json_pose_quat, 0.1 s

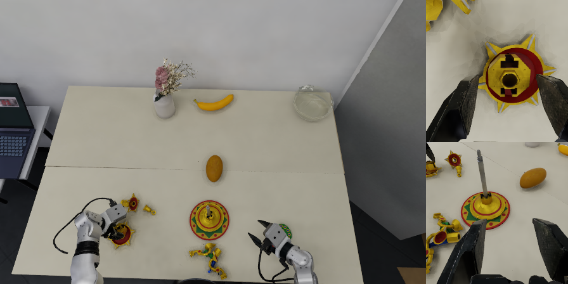R 260 -154 156, 59 70 -41, 76 -65 0, 44. L 268 317 39, 6 -27 -96, -79 -61 12, 55. Camera 72 -42 1107, 46 3 -89, 3 -100 -2
{"right": {"position": [0.260, -0.154, 0.156], "rotation": [0.228, -0.762, -0.354, -0.492], "gripper": 0.044}, "left": {"position": [0.268, 0.317, 0.039], "rotation": [0.108, 0.892, -0.430, 0.085], "gripper": 0.055}}

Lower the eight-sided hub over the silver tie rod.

{"right": {"rotation": [0.229, -0.762, -0.354, -0.492]}, "left": {"position": [0.269, 0.312, 0.031], "rotation": [0.111, 0.892, -0.428, 0.087], "gripper": 0.056}}
